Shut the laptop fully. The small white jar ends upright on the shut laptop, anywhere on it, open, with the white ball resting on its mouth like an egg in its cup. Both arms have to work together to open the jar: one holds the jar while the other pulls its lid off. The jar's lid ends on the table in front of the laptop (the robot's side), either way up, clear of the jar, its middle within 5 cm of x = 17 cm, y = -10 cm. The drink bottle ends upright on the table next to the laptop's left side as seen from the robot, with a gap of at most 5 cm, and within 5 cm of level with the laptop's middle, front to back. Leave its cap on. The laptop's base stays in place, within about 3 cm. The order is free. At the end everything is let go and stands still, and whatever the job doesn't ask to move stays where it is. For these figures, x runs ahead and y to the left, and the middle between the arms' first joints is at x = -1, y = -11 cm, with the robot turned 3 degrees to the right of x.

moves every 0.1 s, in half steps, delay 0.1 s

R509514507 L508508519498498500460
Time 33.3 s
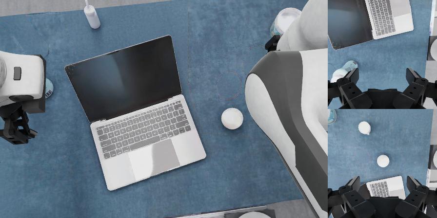C574 R555647304502600503511503401085e567565184 L433649290500600499509499400085e443564174

R518530515 L513514540496496499460
R527548522 L522522563494494499460
R531552526 L523524570494492499460
R531550526 L523522568494492497460
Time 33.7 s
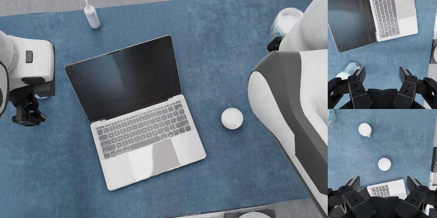C574 R559653307502600503511503401085e566563188 L435652299501600496513496401057e443560183

R520528517 L513512538496496497460
R520530517498498500500 L513514540496496499460
R523538521 L518516549496494499469
R535556529 L525526570492492499478
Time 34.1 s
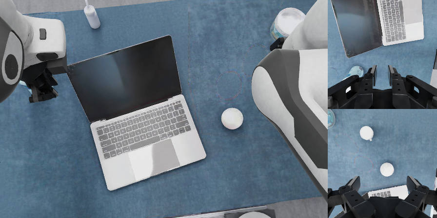C574 R563660311502600503512502401085e566561195 L438655308502600494517494402017e442557197

R523540521 L517520551494494499488
R520532519 L514514546496494499500
R524536519500498502500 L518512549496494499500
R535556527 L525526568492494497500
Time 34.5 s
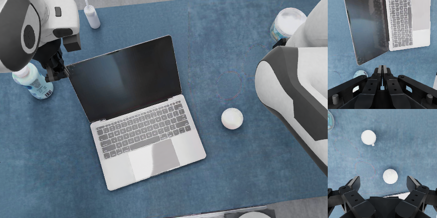C574 R568669315501600502512502401085e566558204 L442659319503599490521490403001e441557211

R525542522 L517522551494494497499
R519532521 L514512544494494499499
R521534521 L516510548494494499499
R533556527 L525524568492494499499
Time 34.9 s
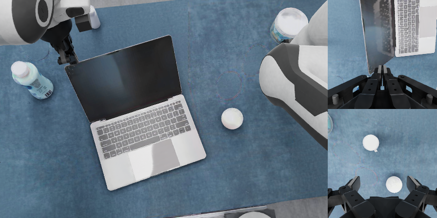C574 R573677319501600502512502401085e566557214 L446663329504599486525486404001e440558225

R523542521 L516524550494494499499
R519534521498500500500 L513520540496494499499
R523534521 L514520544496494499499
R535554527 L522538561492494499499
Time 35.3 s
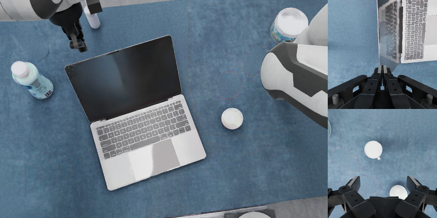C574 R578686323501600501512501401085e567557225 L449668339506598483529482406001e440562238

R523542521 L516532545494496499499
R518532518500498502500 L509530523
R516526518 L507530507
R524538519 L509546509
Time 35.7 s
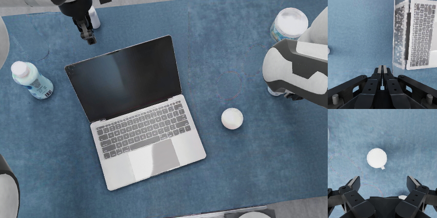C574 R583694327500600501513501401085e567558236 L453674347507598481531479407001e440567248

R520536517 L508544513
R511520511 L505526511
R509512509 L501516504
R509514507 L502518500
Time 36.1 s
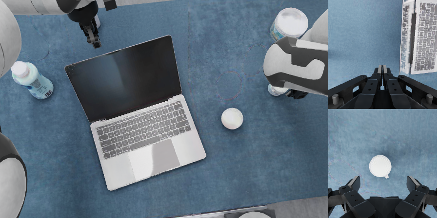C574 R587700330500600501513501401085e568560244 L454682348507598481531479407001e440569252

R507514507 L500520498
R507514507 L502518498
R507510507 L502516498
R507512507 L502516500
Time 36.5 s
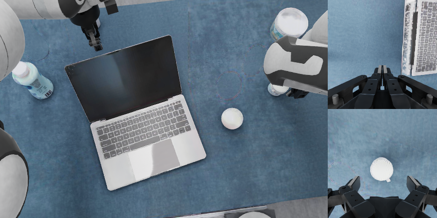C574 R588702331500600501513501401085e568561247 L454685348507598481531479407001e440570253

R507510505 L500516500
R504506503 L500510500
hold
hold
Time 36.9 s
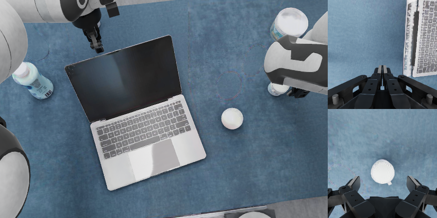C574 R589703331500600500513500401085e568562249 L455687348507598481531479407001e440570253

hold
R500516502 L501498494
R500532502 L504498488
R500542502 L507492477
R500538502 L510488471
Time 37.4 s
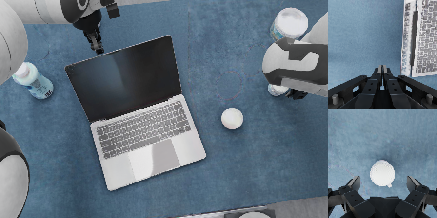C574 R589707331500600500513500401085e568563252 L455687346507598480531479407001e440569252

R500524502 L516476456
R500520502 L519466446
R500516502 L525464433
R500512502 L526468429
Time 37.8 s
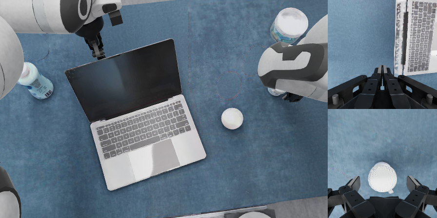C574 R589712331500600500513500401085e568565256 L458681338506598481531480407001e441565244

R500508502 L522476438
R500504502498500500460 L525482435
R500504502498500500460 L525484433
R500502500498500500460 L525486431
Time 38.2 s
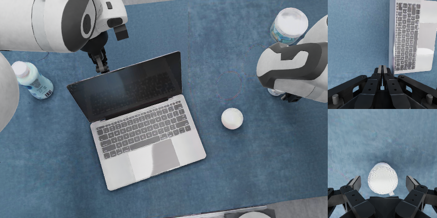C574 R589714331500600500513500401077e568565258 L462676325506598481531480407001e442560231

R500500500500500500460 L525494431
R500500498500500500460 L525498433
R500500500500500500460 L523500434
R500502500500500500460 L525506433
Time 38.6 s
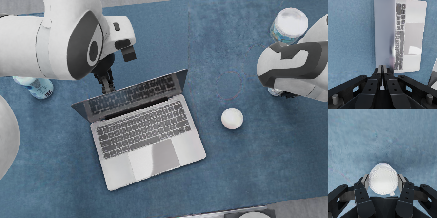C574 R589714332500600500513500401052e568566258 L467674312506598481531480407001e443557219

R500502500500500500460 L525512433
R500502500500500500460 L523514436
L522520438
L522526438
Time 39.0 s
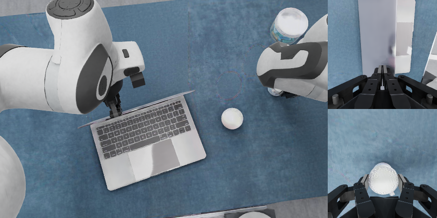C574 R589714332500600500513500401052e568566258 L471677299506598481531480407001e444557209

L522528438
R500490500 L522534442
R500478500 L519538446
R500468500 L519540448
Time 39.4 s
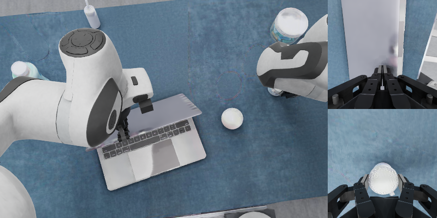C574 R589713332500600500513500401052e568565257 L475683287506598481531480407001e444557202

R499452496 L518546452
R497442494 L516550454
R495438493 L516550458
R483444490 L515556462
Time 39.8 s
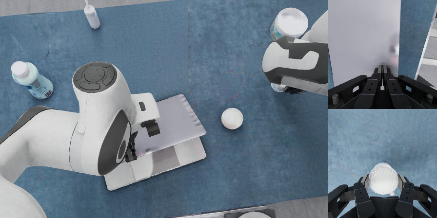C574 R589704332500600500513500401052e568562250 L479692277506598481531480407001e445557201

R472454486 L514560468
R466458485 L514560470
R454468480 L511558477
R445480473 L508556483
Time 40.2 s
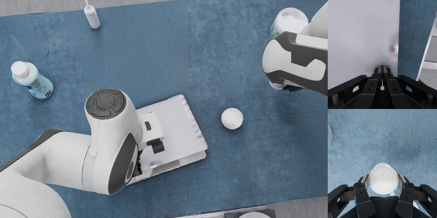C574 R583695330500600500513500401052e567559240 L481704271506598481531480407001e447557208

R443490472 L508548487
R443492476 L505538493
R443494476 L504528497
R441498474 L504524497
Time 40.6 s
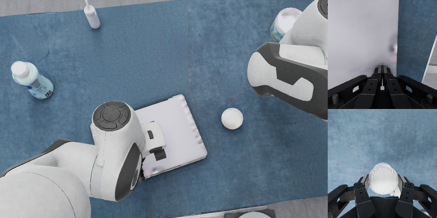C574 R571693325500600500513500401052e566557233 L482712268506598481532480407001e449558218

R439498474 L504522499
R443496474 L502516498
R445496475 L502514500
R449496477500498500490 L502510500
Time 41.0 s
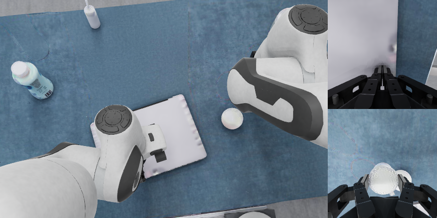C574 R559693320500600500513500401052e564557229 L482716268506598481532480407001e451559223

R460496483 L502508500
R464498485 L502504500
R470498486 L502506500
R477498489 L502506500
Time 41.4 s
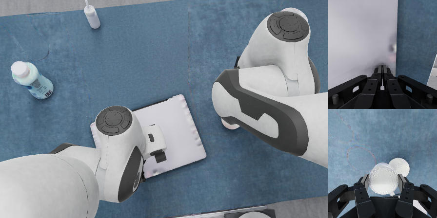C574 R550693317500600500515500401052e563557227 L482717267506598481532480407001e451559225

R489496492 L502504500
R489496494
R487496494 L502502500
R483498492
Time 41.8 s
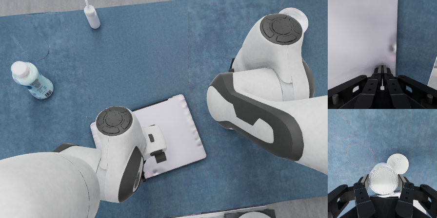C574 R547693316500600500514500401052e563557226 L482718267506598481532480407001e451559226

R485498492 L502504500
R487498492 L502504500
R489496492 L502504500
R493496495 L502504500
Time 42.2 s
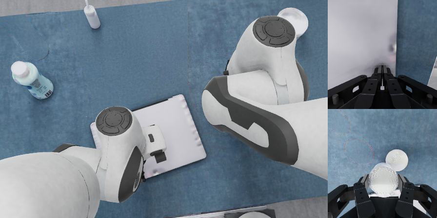C574 R545693314500600499514499401052e562557225 L482718267506598481532480407001e451559226

R498496498 L502504500
L502504500
L502504500
L502504500
L502504500
L502504500
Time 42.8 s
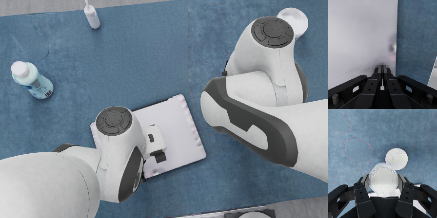C574 R544692314500600500514500401052e562556225 L482718267506598481532480407001e451559226

L502504500
L502504500
L502504500
R481502493 L504488503501500492499
R464506485 L504472503504500484499
R441510476 L505466507509500477540
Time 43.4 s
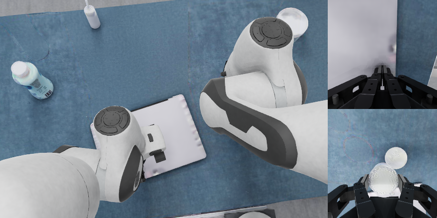C574 R542693313500600499514499401052e562556224 L482717268510598482531480407001e451559225

R435510475 L501474506511500475540
R442510478 L503486508509500477540
R442510480 L502490516509502477540
R440512478 L503488521509502475540
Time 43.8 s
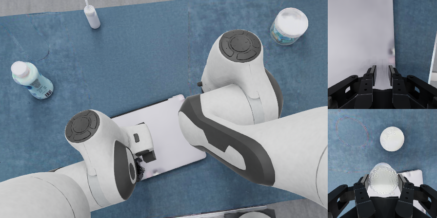C574 R530694308500600500514500401052e560557224 L483712270525596488527482406028e449558217

R432514477 L506488519509500475540
R432514477 L506492519509500475540
R434514479 L507492521511502475533
R434512479 L505494523511500475524
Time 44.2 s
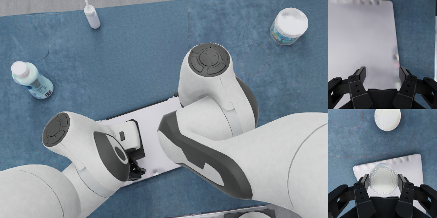C574 R517696303500600500514500401052e557557226 L484710274541591495524484404066e447557218

R434518477 L503498525509500475515
R436524477 L505498527512502473505
R446524483500498500490 L503498525509502475500
R455526488 L503498527512500473500
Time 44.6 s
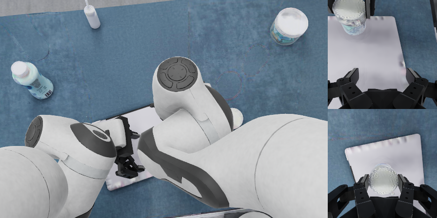C574 R504700297500600499515499401052e554558230 L484709279557582501520487403085e446558223

R465530491 L504496531514500468500
R477536493 L503498537517500464500
R484534496 L501500534515502464500
R496522503 L507500535515502466500
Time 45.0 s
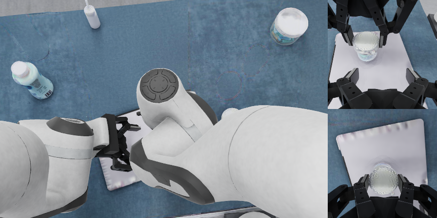C574 R497706295500600499515499401052e550559236 L485708285574567508517493402085e443560232

R497518504 L507500535515502466500
R499514504 L512508534512500471500
R497510504 L514512532509500477500
R497506504 L515512526508500483500
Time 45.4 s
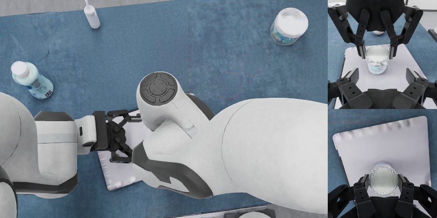C574 R497709295500600500515499401052e549560240 L487709291587548513515498401085e440566246

R498504502 L514512516505500491500
R500506502 L507512507
R498506502 L510512503
R498504502 L511510506
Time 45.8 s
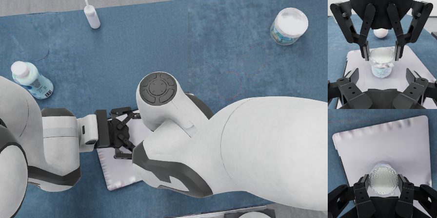C574 R497709295500600500515500401052e548560240 L489711294590542514515500401085e439570253

R498504502 L511514506
R498504502 L509512505
R498504502 L507510505
R500504502 L503504504
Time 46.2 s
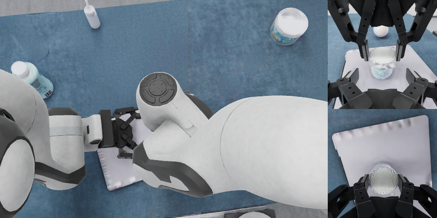C574 R497710295501600500515500401052e548560241 L491714294590542514515500401085e440572255

hold
hold
hold
hold
hold
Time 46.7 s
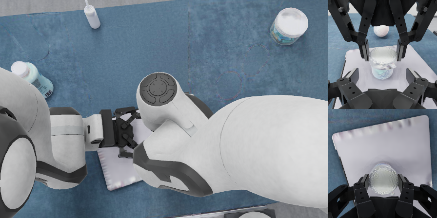C574 R497710295500600500515500401052e548560241 L492714295590542514515500401085e440572256

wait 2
L512506502
L522512503
L528514502
L524512503
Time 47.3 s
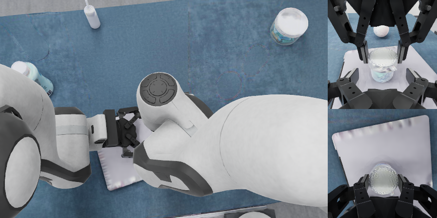C574 R497710295500600500515500401052e548561241 L495715295590542514515500401085e441573257

L514508504
L512508504
L508506501500500500460
L504502501500500500460
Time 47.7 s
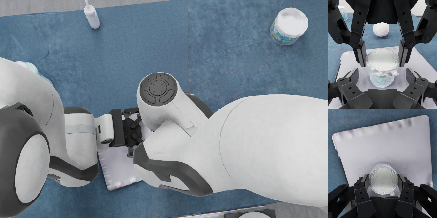C574 R497710295500600500515500401052e548561241 L498717296590542514515500401083e443575259

L500500500500500500460
L498500502500500500460
L498500502500500500460
L498500500500500500460
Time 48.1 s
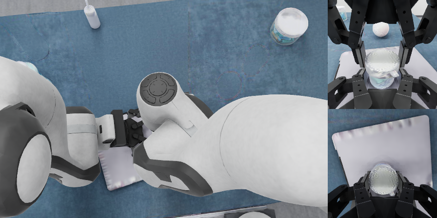C574 R497710295500600500515500401052e548561241 L498717296589542514515500401049e443575259

L500500498498500500460
L500500498498500500460
R498496502 L500500498498500500460
R498490500 L500502498
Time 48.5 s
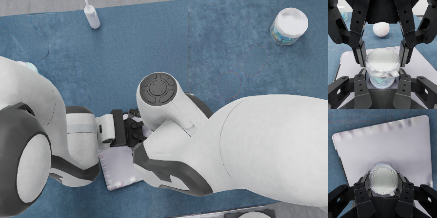C574 R497710295501600500515500401052e548560241 L498717296589542514515500401045e443575259

R498482500
R498474500
R498466500 L498504498
R494464499 L494508497
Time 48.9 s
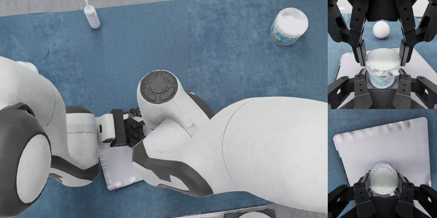C574 R498708296501600499515499401052e549560239 L498716296590542514516500401045e443575259

R498468498 L498504498
R503488496
R501490496
R501486496
